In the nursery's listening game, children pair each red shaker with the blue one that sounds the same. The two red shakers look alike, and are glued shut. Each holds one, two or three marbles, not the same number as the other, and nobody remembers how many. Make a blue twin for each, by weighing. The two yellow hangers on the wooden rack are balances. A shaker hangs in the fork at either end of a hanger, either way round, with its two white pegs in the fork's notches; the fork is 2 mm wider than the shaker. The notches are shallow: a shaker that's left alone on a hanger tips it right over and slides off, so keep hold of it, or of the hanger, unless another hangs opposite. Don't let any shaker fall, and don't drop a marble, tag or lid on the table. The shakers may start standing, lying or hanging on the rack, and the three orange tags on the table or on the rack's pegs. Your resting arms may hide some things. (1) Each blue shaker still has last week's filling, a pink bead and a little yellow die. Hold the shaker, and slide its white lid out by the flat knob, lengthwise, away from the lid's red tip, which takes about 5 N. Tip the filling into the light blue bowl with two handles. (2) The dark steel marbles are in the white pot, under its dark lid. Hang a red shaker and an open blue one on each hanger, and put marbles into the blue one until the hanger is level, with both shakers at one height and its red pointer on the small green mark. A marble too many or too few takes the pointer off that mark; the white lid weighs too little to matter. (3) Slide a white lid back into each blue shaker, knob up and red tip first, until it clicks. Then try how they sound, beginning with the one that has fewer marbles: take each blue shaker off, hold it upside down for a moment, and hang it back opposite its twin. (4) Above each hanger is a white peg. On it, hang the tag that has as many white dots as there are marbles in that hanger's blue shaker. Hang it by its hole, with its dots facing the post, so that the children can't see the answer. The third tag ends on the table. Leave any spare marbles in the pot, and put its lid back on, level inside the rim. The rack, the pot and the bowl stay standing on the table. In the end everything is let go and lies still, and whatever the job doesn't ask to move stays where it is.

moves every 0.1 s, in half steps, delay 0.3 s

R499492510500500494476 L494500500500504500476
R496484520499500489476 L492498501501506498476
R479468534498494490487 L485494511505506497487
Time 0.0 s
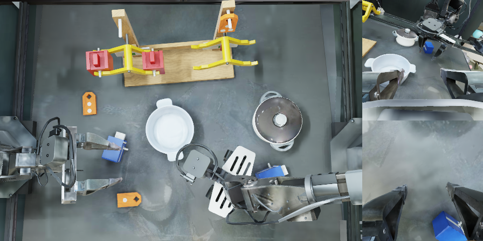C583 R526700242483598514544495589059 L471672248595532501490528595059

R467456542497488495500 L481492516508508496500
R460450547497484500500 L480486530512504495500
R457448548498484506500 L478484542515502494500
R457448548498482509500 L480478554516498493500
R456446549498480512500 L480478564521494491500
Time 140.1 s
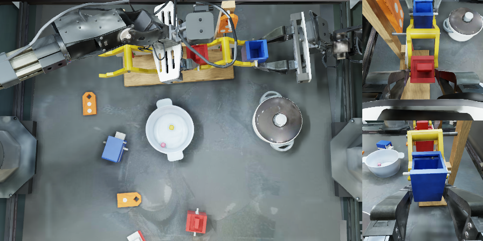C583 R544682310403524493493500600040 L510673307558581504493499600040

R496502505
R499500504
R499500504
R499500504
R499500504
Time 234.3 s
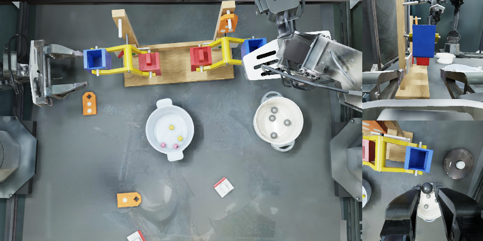C583 R547660302497595530596494528017 L448683303599494508492503600058

R486500517493512502490
R489508509493508502490
R490510505497504503490
R490508505500502506490
R493510502
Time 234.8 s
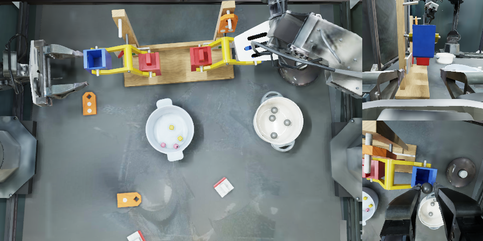C583 R544659309497595530597496524017 L448683303599494508492503600058

R495510503
R495510503
R495510503
R496510502
R497506503
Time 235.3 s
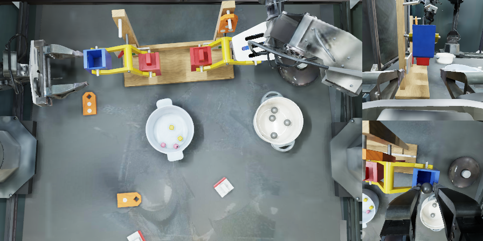C583 R543662309496596529597497523017 L448683303599494508492503600058

R497500503
R496496505
R496494505
R496494505
R496494505
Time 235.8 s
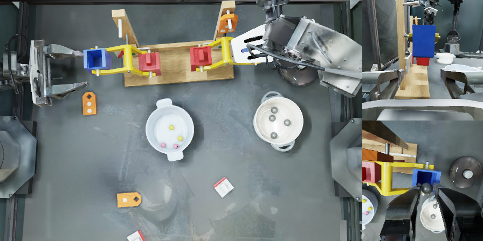C583 R543665309496596529597497523017 L448683303599494508492503600058

R496494505
R496494505
R496494502
R496496502
R496496502
R496496502
R496496502
R496496502
R496496502
R497496500
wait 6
R500498500500500500514
R500498500500500500509
R500500500500500500506
hold
hold
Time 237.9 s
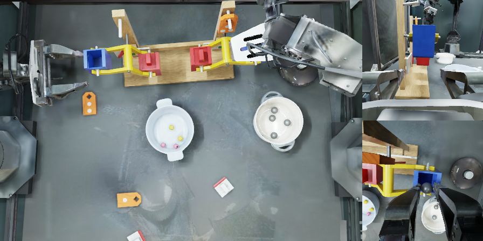C583 R543664309495595529597498522018 L448683303599494508492503600058

hold
hold
hold
R500488500
R500476500
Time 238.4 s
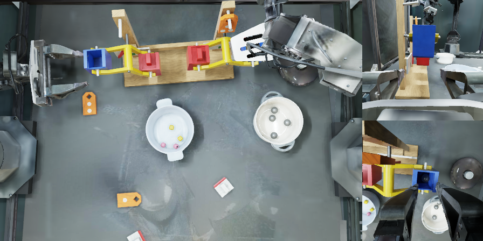C583 R542664309495595530597498522026 L448683303599494508492503600058

R500466500
R500462500
R503468497501500508500
R505474497500500516500
R517488480498504521500
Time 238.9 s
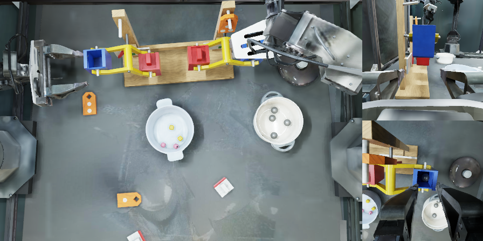C583 R542661309496596529598498521026 L448683303599494508492503600058

R531504461495506522500
R535518443492508519500
R535528438491508513500
R534538435491508508500
R531542432489506504500
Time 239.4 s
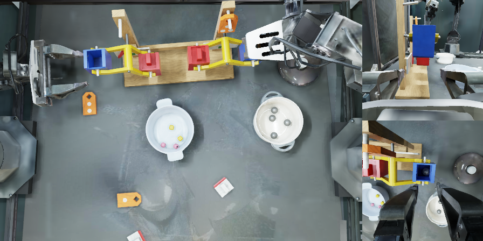C583 R545657306485595528598510518026 L448683303599494508492503600058

R530544434489504501500
R530548436489504501500
R532552438490504499500
R532554441490504497500
R532556441490504494500
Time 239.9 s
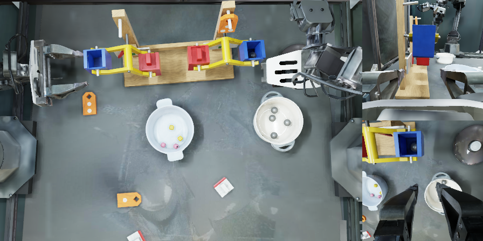C583 R552664293481595523598517509026 L448683303599494508492503600058

R532558443491504492500
R531562445492504491500
R528562448493502489500
R523546464496500489500
R517542470498498487500
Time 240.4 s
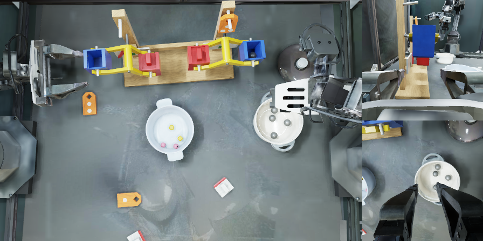C583 R559674281484597518599516502026 L448683303599494508492503600058

R512542473498498487500
R512546473497498485500
R511534481499498489500
R509532489499498492500
R505532497500496494500
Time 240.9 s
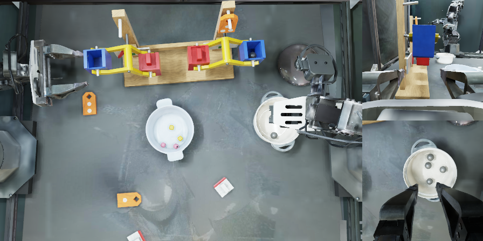C583 R561682274490598516599511500026 L448683303599494508492503600059

R504532498500498494500
R507526498498498493500
R508524499498498493500
R508526499
R508528499
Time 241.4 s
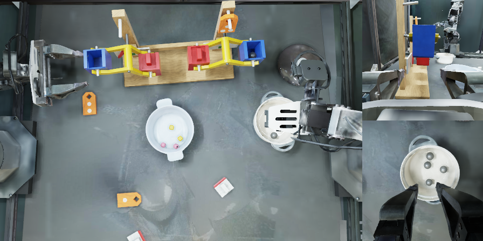C583 R561687274491598516600509500026 L448683303599494508492503600059

R508528499
R510524501
R511518499
R511514499
R511514499
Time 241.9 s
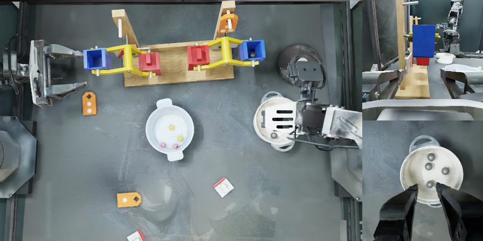C583 R560689274492598516600508500026 L448683303599494508492503600059

R511514499
R513514498
R513512498
R511512499
R511512499
R511512499
R510512498
R510512498
R510510498
R507508498
R510508498
R510508498
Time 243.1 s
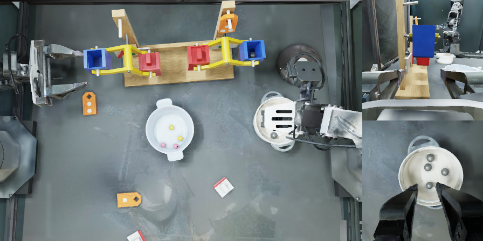C583 R560691274493599516600507500026 L448683303599494508492503600059

R507508498
R507508498
R507508498
R507508498
R507508498
R507506498
R504504498
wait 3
R503502500500506500500
R503502500500510500500
R502500501500518500500
R500500500500524500500
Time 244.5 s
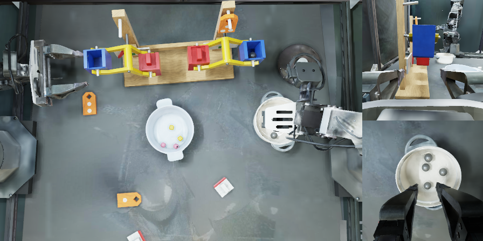C583 R561691274494599515600506500026 L448683303599494508492503600059

R500500500500522500500
R496500499502518501500
R492512501502510501500
R490524502
R492534504
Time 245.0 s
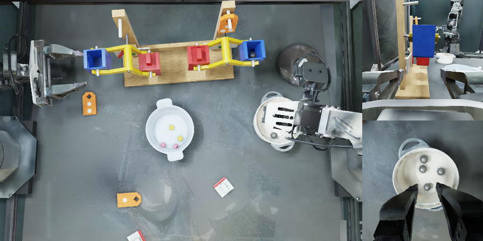C583 R562692274497599516599506487026 L448683303599494508492503600059

R496538505
R498540506
R498540506
R500528506
R500524506
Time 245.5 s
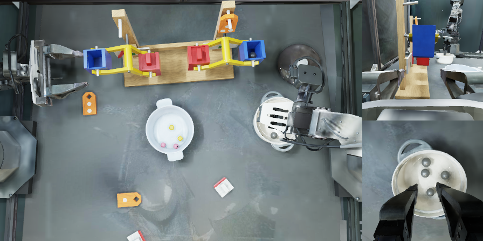C583 R561698275497599517599506484026 L448683303599494508492503600059

R499524504
R500524506
R500516503
R500514503
R503516503
